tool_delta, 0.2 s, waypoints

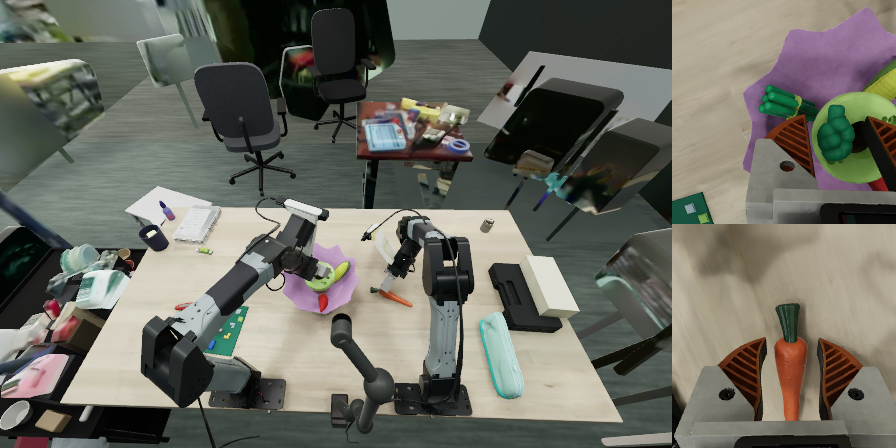R 153 851 441, -42 83 -37, 35 52 78, 47. L -84 693 433, 21 88 42, 89 0 -45, 52. Camera 877, -1 75 66, 100 1 0

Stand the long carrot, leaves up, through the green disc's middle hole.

R501503503499500500490 L502500496500502500501
